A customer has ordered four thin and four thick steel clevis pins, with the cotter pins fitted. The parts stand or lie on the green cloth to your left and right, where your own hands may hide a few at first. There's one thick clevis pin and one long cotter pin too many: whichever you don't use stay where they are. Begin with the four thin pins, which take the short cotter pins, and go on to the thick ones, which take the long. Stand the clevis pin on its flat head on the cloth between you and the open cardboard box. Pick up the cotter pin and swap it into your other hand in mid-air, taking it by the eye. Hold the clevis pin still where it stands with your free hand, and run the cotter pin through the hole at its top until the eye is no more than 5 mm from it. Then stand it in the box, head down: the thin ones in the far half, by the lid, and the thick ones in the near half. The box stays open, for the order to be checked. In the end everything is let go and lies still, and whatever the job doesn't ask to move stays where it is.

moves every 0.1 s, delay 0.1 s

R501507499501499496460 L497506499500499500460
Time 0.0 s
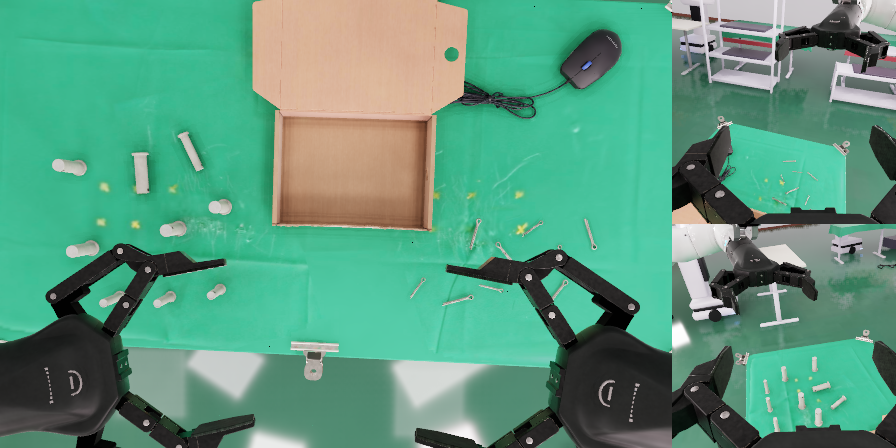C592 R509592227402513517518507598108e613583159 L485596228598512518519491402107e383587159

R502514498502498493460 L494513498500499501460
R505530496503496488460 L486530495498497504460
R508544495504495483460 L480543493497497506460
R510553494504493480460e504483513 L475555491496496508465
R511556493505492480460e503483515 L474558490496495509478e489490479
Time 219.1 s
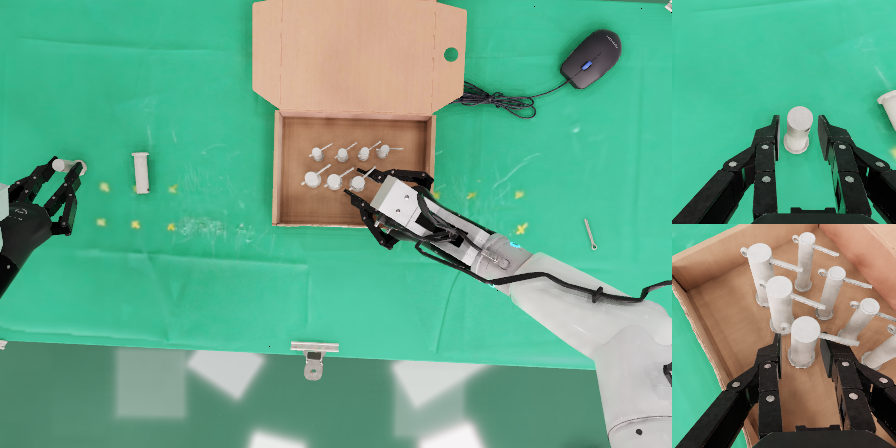C592 R502713259437568537552501586033e571605181 L392709266517566573597500478029e398605156

R502502499 L499502498499500500475
R496498500 L499501499500500500482
R497498501 L499501499500500501482
R501502499 L499501499500499500482
L500501498
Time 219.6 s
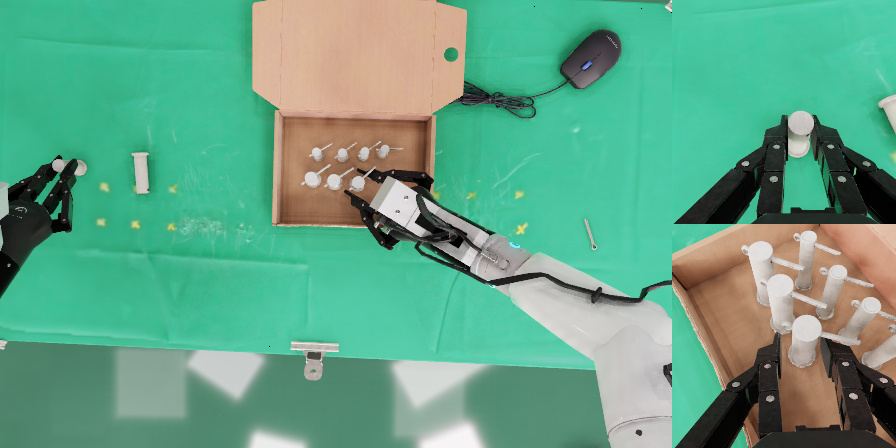C592 R503714259437568537552501586033e571605181 L392709267516566573598500478018e398605156

hold
hold
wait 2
R504497498 L500493500500501499490
R507495495 L500485500500503498490
R515496493499499500500e515497495 L501468501503507497490
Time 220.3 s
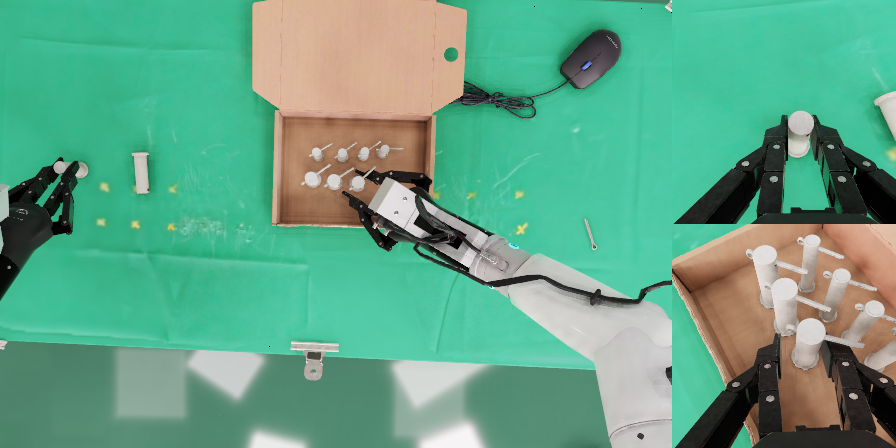C592 R502712258437568537551501586033e572605180 L393708266518566573597498477018e397604155

R519497491e515495497 L502453502505509497490
R519491493500497499500 L515455498504512497490
R521488492500494497500 L528465490502516498490
R530479487501489495500 L545482482500518498490
R535468487504485495500 L554488483500519498490
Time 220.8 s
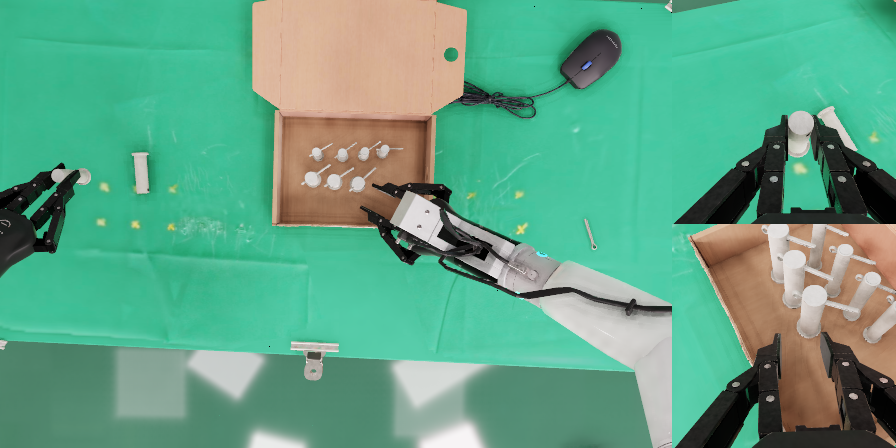C592 R509709252435570531544501590033e582601178 L403692261537563569590494457018e390598154

R543470486506483492500 L561494480499520498490
R545475484507481489500 L561494482500519499490
R551484479507478485478 L562494483501520499490
R559492475507477481478 L563496480501520499490
R562496473507475480486 L563495482502519498490
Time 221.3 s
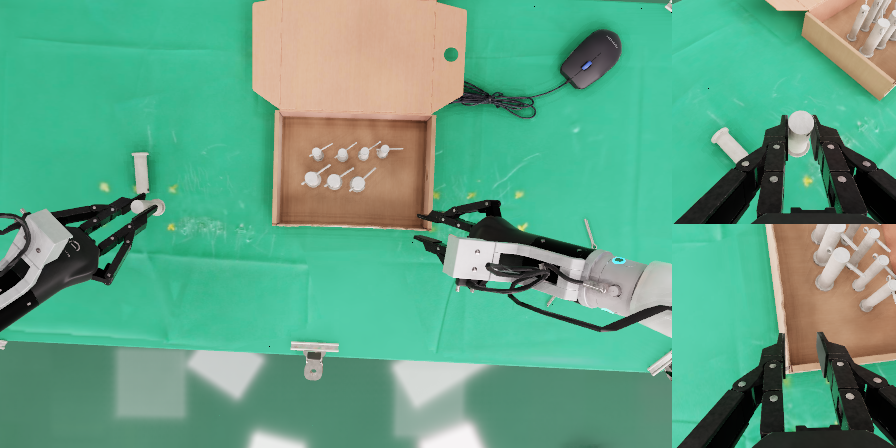C592 R529698241441579515508487599020e597588179 L433691250559563550569492428018e391597159

R563497473507474481500 L565493482502519498490
R562497474505475481500 L565495481502519498490
R560497473504475481500 L565494482504519498490
R559497474503476482500 L565495482503518497490
R560497473501478483500 L566494481503518497490
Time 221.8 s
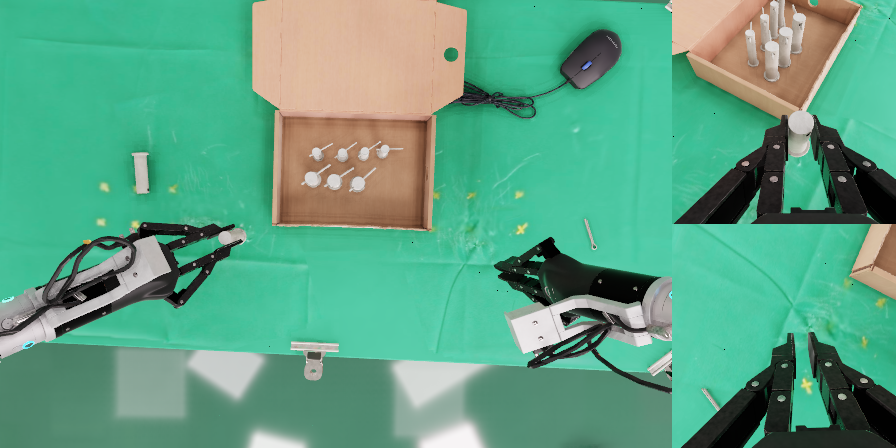C592 R559698225467594501457483589012e607576179 L464691238574561529542493409018e397600166

R556502473500480484500 L566494482503516497490
R552507475500482484500 L567494481504516496490
R535519483501483486500 L560503482503514498490
R520528491503484489500e494515498 L555510484502512500490
R504526496503488493500e493518497 L537523492503508504490
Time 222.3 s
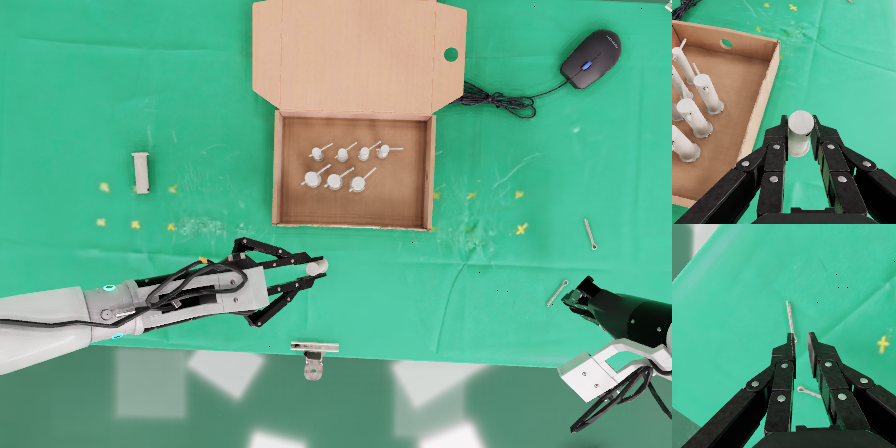C592 R583703215495600497426498568012e610572178 L493693228581558510516495401018e408605173

R499522495503493495500 L522533498504506508490
R497511499502497498500 L510528501503503507490
R498504497 L507518502502501505490
L503511503
L503507501
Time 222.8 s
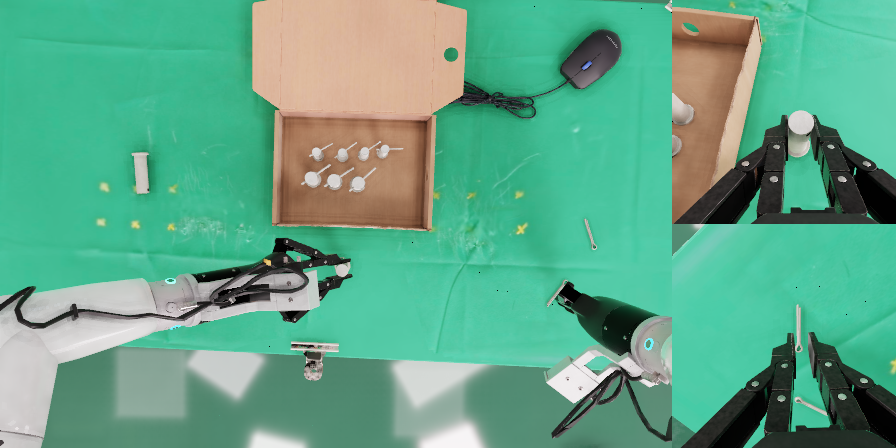C592 R584710214501600500420501560012e608577177 L500706226574566507509500400018e417607176

L503502502
L504497504
L503496504
L502497504
L502497504
L502496504
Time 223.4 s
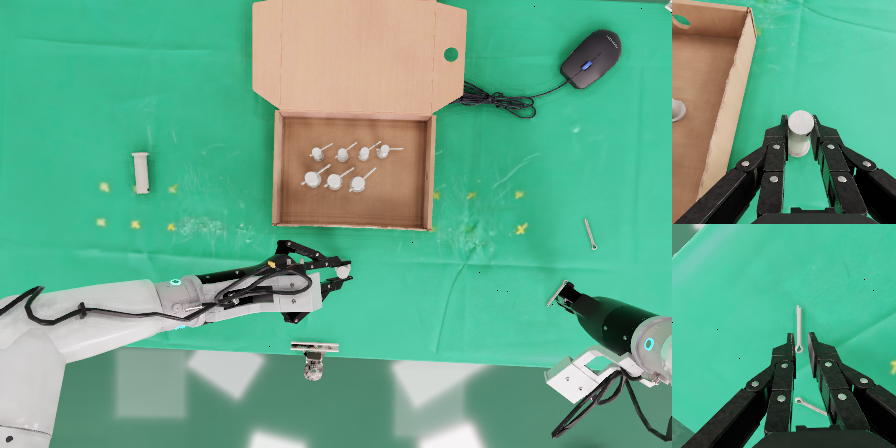C592 R584710214501600500420501561012e608577177 L501709225574567507509500400018e418608177

L502497503
L501498502
hold
hold
R500507500 L500501501
R500515500 L500502501
